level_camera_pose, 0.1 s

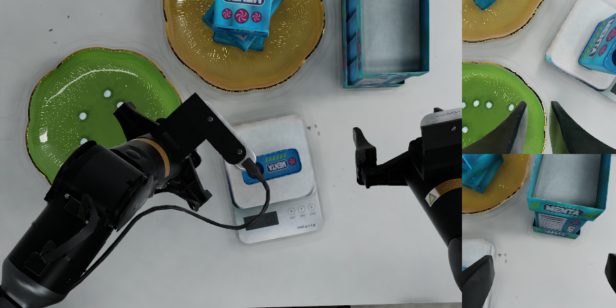R 202 650 36, -15 78 61, 97 1 24, 99. L -77 639 13, 18 97 16, 66 1 -76, 19. Camera 805, -2 100 0, 100 2 0
R550663259485578561597501524099 L481660253518597516566501424019

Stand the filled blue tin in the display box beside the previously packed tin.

R549662258484579559597501524100 L474663255515598513566500424020
